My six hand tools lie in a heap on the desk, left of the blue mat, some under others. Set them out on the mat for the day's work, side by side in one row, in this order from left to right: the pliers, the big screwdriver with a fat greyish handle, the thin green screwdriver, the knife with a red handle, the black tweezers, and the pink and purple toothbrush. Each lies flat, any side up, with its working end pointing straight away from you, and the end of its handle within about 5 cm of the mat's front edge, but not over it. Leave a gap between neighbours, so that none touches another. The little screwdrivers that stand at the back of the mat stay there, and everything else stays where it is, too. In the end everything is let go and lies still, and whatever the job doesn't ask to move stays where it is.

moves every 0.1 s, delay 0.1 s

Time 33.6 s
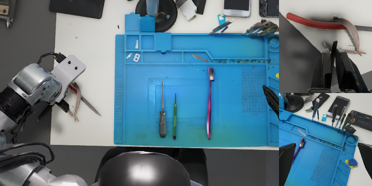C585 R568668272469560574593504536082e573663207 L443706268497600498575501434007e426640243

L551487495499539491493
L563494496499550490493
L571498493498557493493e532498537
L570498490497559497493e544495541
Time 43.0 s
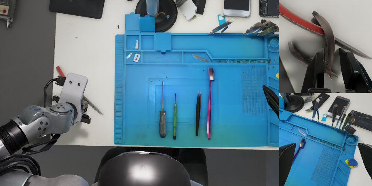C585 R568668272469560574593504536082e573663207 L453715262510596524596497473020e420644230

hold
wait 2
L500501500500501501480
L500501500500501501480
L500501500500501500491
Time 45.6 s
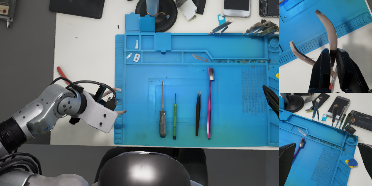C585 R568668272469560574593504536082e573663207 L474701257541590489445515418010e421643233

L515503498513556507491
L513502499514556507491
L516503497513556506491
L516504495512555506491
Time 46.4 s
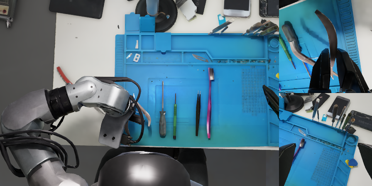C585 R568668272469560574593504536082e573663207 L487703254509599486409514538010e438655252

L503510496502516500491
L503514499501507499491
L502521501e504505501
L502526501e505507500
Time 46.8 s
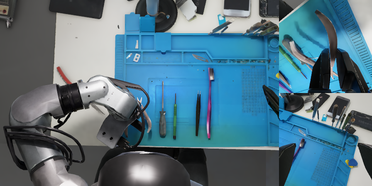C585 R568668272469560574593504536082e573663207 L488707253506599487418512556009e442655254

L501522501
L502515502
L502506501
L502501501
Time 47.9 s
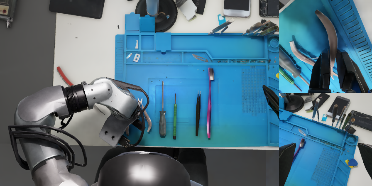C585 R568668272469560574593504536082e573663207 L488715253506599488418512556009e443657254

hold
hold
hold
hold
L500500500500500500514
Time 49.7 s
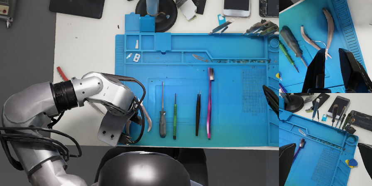C585 R568668272469560574593504536082e573663207 L486703255506598483408512537019e439650254

L483500506483445502500e478490484
L485501505482445500500
L485501506483444497500
L486501507484444496500
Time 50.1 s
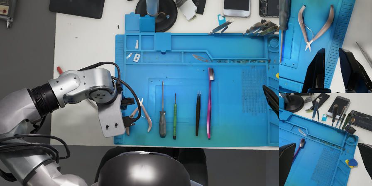C585 R568668272469560574593504536082e573663207 L480703257518594472404510473019e432647249

L486500509486443494500
L487500510487443492500
L486499511489443491500
L486499512491443491500
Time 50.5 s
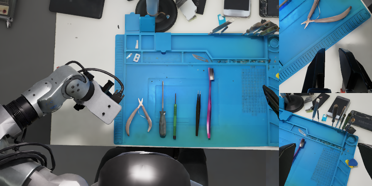C585 R568668272469560574593504536082e573663207 L475703260543587477444505417019e424644240

L486499513493443491505
L485500513494442491500
L484500514496441491500e493487475
L483501513497441492500e495488478
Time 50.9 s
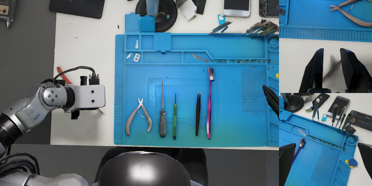C585 R568668272469560574593504536082e573663207 L469703265558581506510500401023e420639231

L483499515498441494500
L483496518500441495500
L481498514498441496500
L478501510496441497500
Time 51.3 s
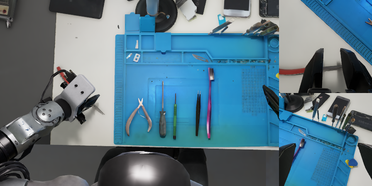C585 R568668272469560574593504536082e573663207 L464703270547577543572495431023e419636225

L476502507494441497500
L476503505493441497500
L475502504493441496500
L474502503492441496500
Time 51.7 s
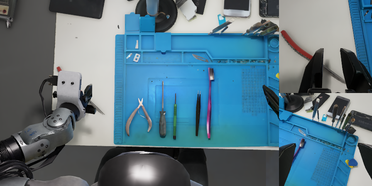C585 R568668272469560574593504536082e573663207 L458703274513578561599489494023e419641226

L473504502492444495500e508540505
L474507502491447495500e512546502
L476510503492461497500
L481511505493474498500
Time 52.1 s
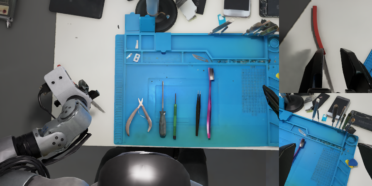C585 R568668272469560574593504536082e573663207 L453705274483586549582485555023e422655228

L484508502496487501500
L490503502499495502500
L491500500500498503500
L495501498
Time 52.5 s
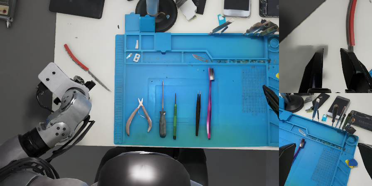C585 R568668272469560574593504536082e573663207 L450708275478588542571486569023e425663227

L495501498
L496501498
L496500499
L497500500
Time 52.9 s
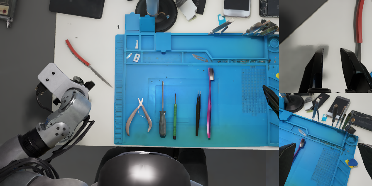C585 R568668272469560574593504536082e573663207 L449708275477588541571487569023e425663227

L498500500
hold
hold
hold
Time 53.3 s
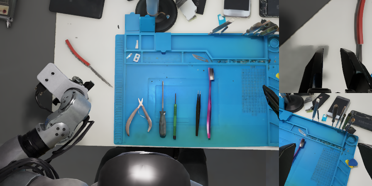C585 R568668272469560574593504536082e573663207 L449708275476588541571487569023e425663227

L500500504499500500505
L501500508499500501505
L505501520497500501500
L507500530496500501500
L507501536494500502500
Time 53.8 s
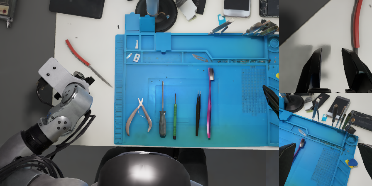C585 R568668272469560574593504536082e573663207 L450708279475588540571489570027e428666229

L504501535494500503500
L503501527495500503500
L502502517496500502500
L501501508
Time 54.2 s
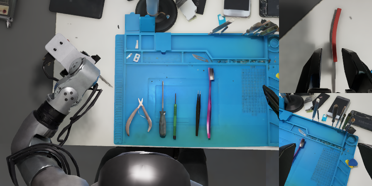C585 R568668272469560574593504536082e573663207 L452708291472590535571495571027e436670238

L503500503e507504503
L504499502e505504501
L504498503
L502498502
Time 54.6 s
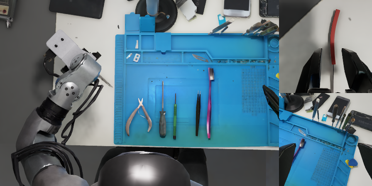C585 R568668272469560574593504536082e573663207 L452709291471590533571497571027e438670239

L503498502
L503498502
L503498502
L502498501
hold
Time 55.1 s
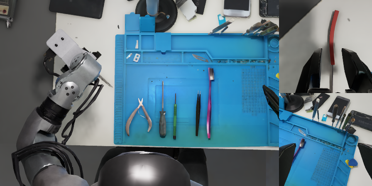C585 R568668272469560574593504536082e573663207 L452709292472590533571496570027e438670239

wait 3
L500505502498499497500
L498510503496498495500
L496516505495498495500
L495520505496499496500
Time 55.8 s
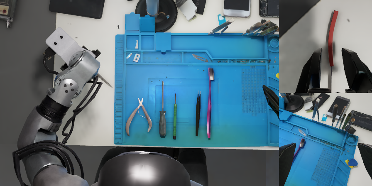C585 R568668272469560574593504536082e573663207 L452710293474591531570496571027e439671240

L495517505e510508500
L496515503e511510498
L496508502
L492504500
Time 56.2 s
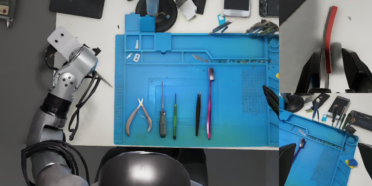C585 R568668272469560574593504536082e573663207 L452715294478593529570495571027e442673240

L496503499500500502472
L498503499499500501472e504504498
L499503498499500501484
L498503497499500501492
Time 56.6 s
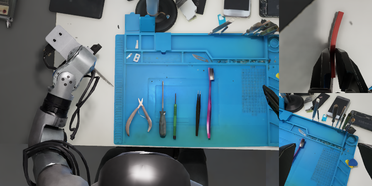C585 R568668272469560574593504536082e573663207 L452715295477593529570495571008e442673240

L497503497499499501492
L499503497499500501492
L499496498502499501492
L499489498505499502492
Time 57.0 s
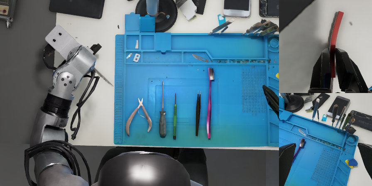C585 R568668272469560574593504536082e573663207 L451715295477593530569495572008e443674239

L500473500513499502492
L501457505521499502492
L509454507522509502492e496505487
L517459507518519503492e495502491
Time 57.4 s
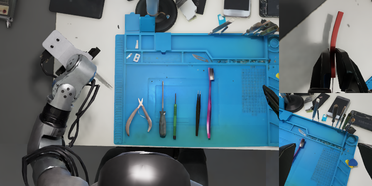C585 R568668272469560574593504536082e573663207 L451708294474587541570488570008e441675236

L529471506513536504492
L539478505510548505492
L549487499506557504492
L553491494504560503492
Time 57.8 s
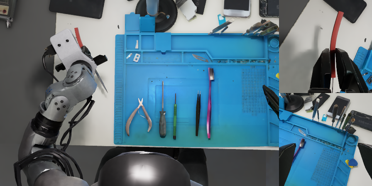C585 R568668272469560574593504536082e573663207 L459699295491579561593484534008e436673234

L553493489502561502492e491484512
L552496484500561502492e498485517
L548500479499561504492
L541503477499560507492
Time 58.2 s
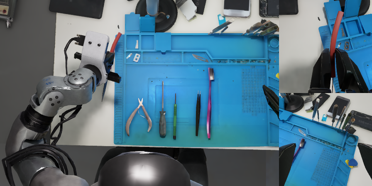C585 R568668272469560574593504536082e573663207 L478697292534577554591486462008e433666238

L539507472499560508492
L537508471499559509492
L537508469500560509492
L538508469501560508492
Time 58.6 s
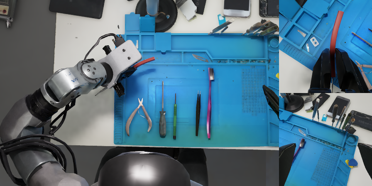C585 R568668272469560574593504536082e573663207 L492698282556581519544491410008e435658248

L536509468502560508492
L535508468503560507492
L533506470505560506492
L531505472506559505492
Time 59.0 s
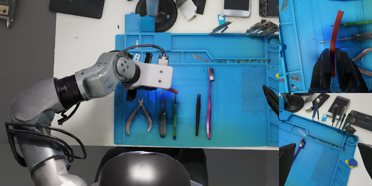C585 R568668272469560574593504536082e573663207 L506700270549585481473494404008e445652257

L529504474507559505492e547500514
L528503476509559504492e551500509
L527502478511558503492
L525501480512557502492
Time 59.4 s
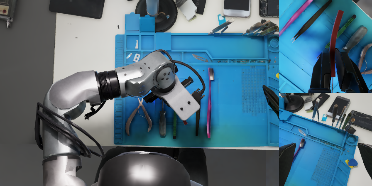C585 R568668272469560574593504536082e573663207 L517703258523589460416497445008e462652261

L518501485509544501492
L514501491507533500492
L507506498504517500492
L505511501503508499492e513497497
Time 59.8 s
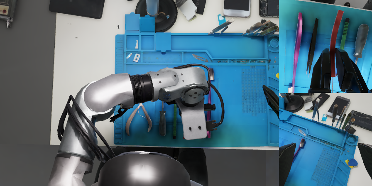C585 R568668272469560574593504536082e573663207 L523704251502592462400499494008e476652260

L502518503e508501497
L503523502
L505518500
L504514502
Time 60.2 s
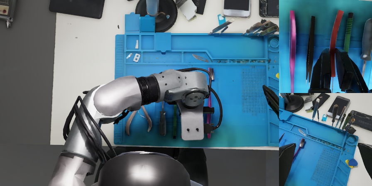C585 R568668272469560574593504536082e573663207 L523712251500593464400499498008e479653258

L503505503
L504500502
L504499501
L504499501
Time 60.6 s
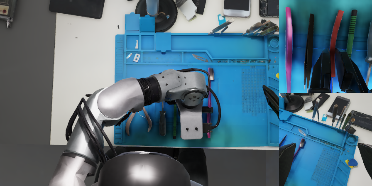C585 R568668272469560574593504536082e573663207 L523714252500593463400499498008e480655257

L504499501
L504498501
L504498501
L504498501
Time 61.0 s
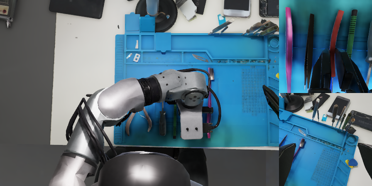C585 R568668272469560574593504536082e573663207 L523714252500593464400499499008e480655257

L504498501
L503498501
L503498501
L503498501500499499514
L503499501500499499510
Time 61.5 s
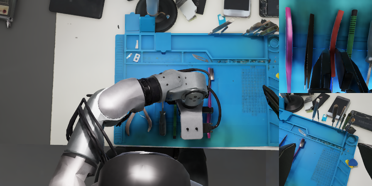C585 R568668272469560574593504536082e573663207 L523714252500593464400499498009e480655257

L503498501500499499508
L502498500
L501498499
hold
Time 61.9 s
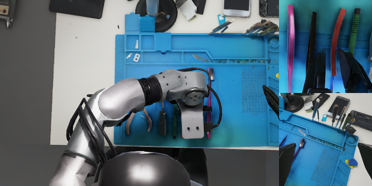C585 R568668272469560574593504536082e573663207 L524714252501593464400500497018e480655257

L500494501
L500488503
L498476505
L497467505
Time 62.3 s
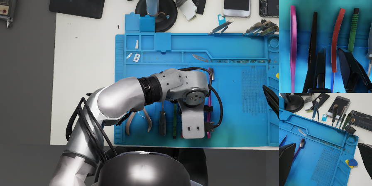C585 R568668272469560574593504536082e573663207 L524712253501594465400500498018e479653258

L483468506500495500500
L471474507501491500500
L452482508502487500500e444475510
L445485507503485500500e439476502
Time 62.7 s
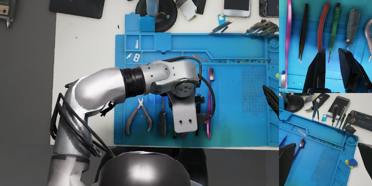C585 R568668272469560574593504536082e573663207 L516702258503594467401499489018e469646262

L436489507503483501500
L437490505503484501500
L437490507504484501500
L437490509505484501500
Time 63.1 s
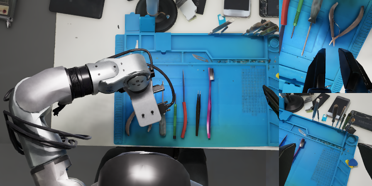C585 R568668272469560574593504536082e573663207 L493698263509596473406499467018e446639259

L436490511505484502500
L436490512504484502500
L438491511503485502500
L439492511503485503500
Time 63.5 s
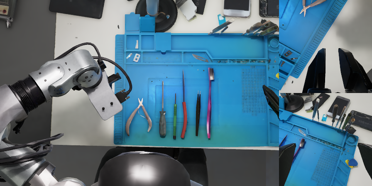C585 R568668272469560574593504536082e573663207 L470694269512598482415501447018e430634248

L453495508502489503500
L467497505501492502500
L483500501500496501500
L491501499
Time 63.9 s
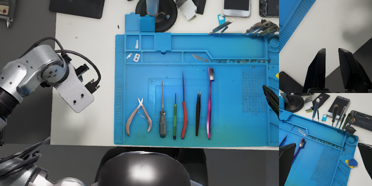C585 R568668272469560574593504536082e573663207 L455691272512598487422501437018e425632241

L496502498
L497502499
L497502499
L497502499
L498501499
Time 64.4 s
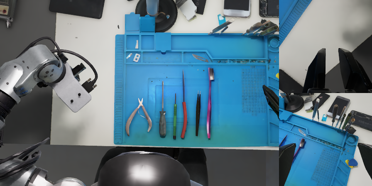C585 R568668272469560574593504536082e573663207 L454691272512598487423501436018e425632240

L498501499
hold
hold
hold
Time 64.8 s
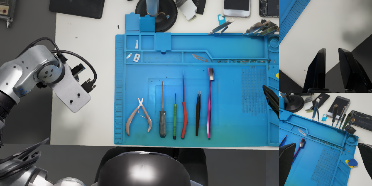C585 R568668272469560574593504536082e573663207 L454692272512598487423501436018e425632240

hold
hold
hold
hold
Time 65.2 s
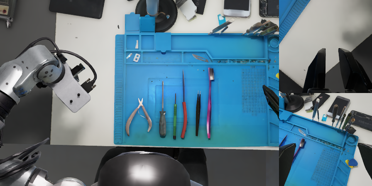C585 R568668272469560574593504536082e573663207 L454692272512598487423501436018e425632240

hold
hold
hold
hold
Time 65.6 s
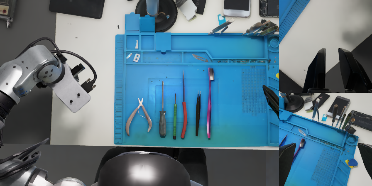C585 R568668272469560574593504536082e573663207 L454692272512598487423501436018e425632240

hold
hold
hold
hold
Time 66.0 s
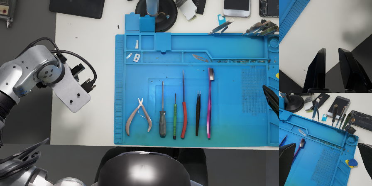C585 R568668272469560574593504536082e573663207 L454692272512598487423501436018e425632240

done
